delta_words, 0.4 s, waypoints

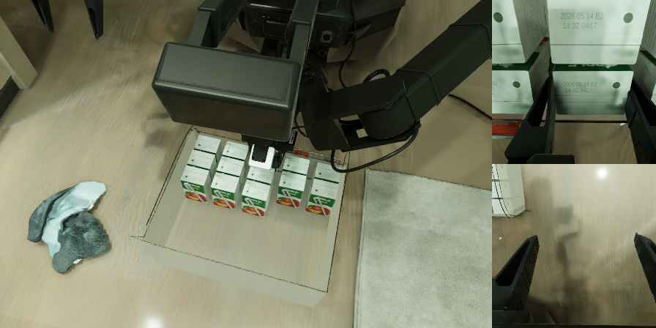R -278 402 501, -8 96 -27, -97 -1 26, 82. L 44 694 432, -4 99 -16, -97 0 26, 50. Camera 768, 0 86 52, 100 0 0

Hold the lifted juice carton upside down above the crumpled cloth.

R right 25 down 12 near 73 tipaway 1 ccw 22 tipright 9 close 2 L right 2 up 87 near 5 cw 2 tipleft 2 close 15
